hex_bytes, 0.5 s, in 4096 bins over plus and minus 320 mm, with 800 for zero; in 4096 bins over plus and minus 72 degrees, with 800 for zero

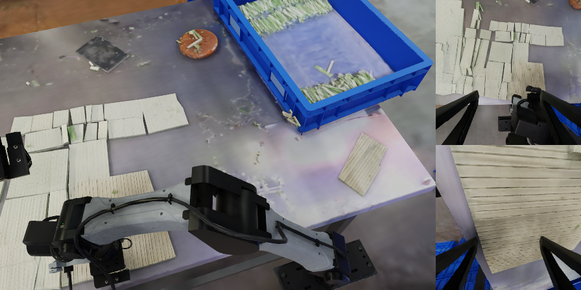R -222 781 230, 0 98 19, -25 -18 95, 98. L -362 506 282, -11 90 43, 96 -2 29, 98. Camera 813, 0 84 54, 100 0 0

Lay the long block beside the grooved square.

7FD8027FE802800812000800800800800800800000
